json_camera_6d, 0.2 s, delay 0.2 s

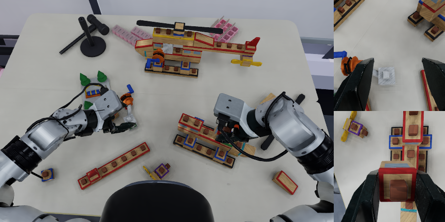R 132 54 563, -50 31 81, 37 -77 52, 31. L -107 11 625, 69 -8 72, 44 84 -33, 55. Camera 700, 0 -42 -91
{"right": {"position": [0.132, 0.054, 0.563], "rotation": [-0.785, -0.557, -0.270, 0.370, -0.772, 0.517], "gripper": 0.031}, "left": {"position": [-0.107, 0.011, 0.625], "rotation": [0.571, -0.542, -0.617, 0.439, 0.836, -0.328], "gripper": 0.055}}

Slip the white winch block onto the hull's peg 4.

{"right": {"position": [0.159, 0.057, 0.577], "rotation": [-0.851, -0.508, -0.132, 0.415, -0.805, 0.423], "gripper": 0.000}, "left": {"position": [-0.123, 0.022, 0.674], "rotation": [0.599, -0.624, -0.501, 0.516, 0.780, -0.355], "gripper": 0.056}}
